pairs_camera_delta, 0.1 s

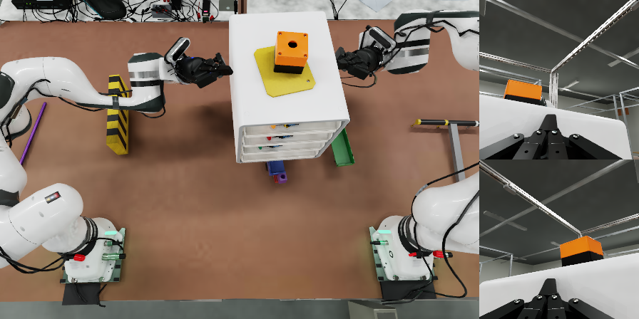R 278 -265 799, -73 28 -63, -57 -76 32, 0. L -33 -244 781, 73 21 -65, -51 80 -31, 0. Camera 1039, -1 -36 -93

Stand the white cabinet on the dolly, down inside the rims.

R: position x=-16 y=-4 z=-33 rotation rx=+1.8 ry=-2.7 rz=-0.5 | L: position x=+53 y=-8 z=-21 rotation rx=+0.0 ry=-0.2 rz=-1.5 grip=+1
